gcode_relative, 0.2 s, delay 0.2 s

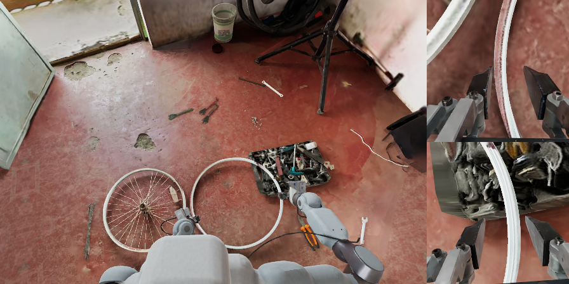R 432 -437 89, 40 16 -90, 5 -99 -15, 45. L 309 58 44, 32 -9 -94, 41 -88 23, 32. Camera 52 -48 1488, 46 -1 -89, -2 -100 0

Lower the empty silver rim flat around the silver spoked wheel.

T1 G91 G1 X0.2 Y0.4 Z-6.5 A0.0 B0.0 C0.0 S44.4
T2 G91 G1 X0.9 Y0.5 Z-5.2 A0.3 B-0.1 C-0.1 S31.7
